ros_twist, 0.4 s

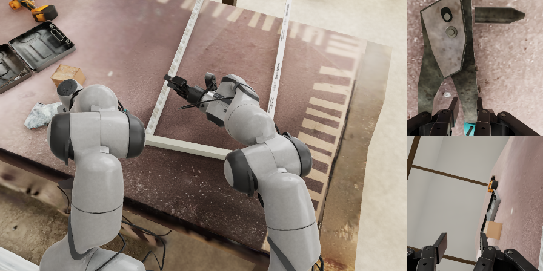R 756 228 193, 45 90 1, 21 -9 -97, 50. L 601 527 27, 19 6 -98, 30 95 12, 28. Camera -115 -31 1220, 53 7 -85, 14 -99 0

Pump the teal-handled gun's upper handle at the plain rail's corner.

right_twist: {linear: {x: 0.000, y: 0.000, z: 0.000}, angular: {x: 0.00, y: 0.00, z: 0.00}}
right_gripper: {position: 0.050}
left_twist: {linear: {x: 0.000, y: -0.001, z: 0.001}, angular: {x: 0.01, y: 0.00, z: 0.00}}
left_gripper: {position: 0.000}
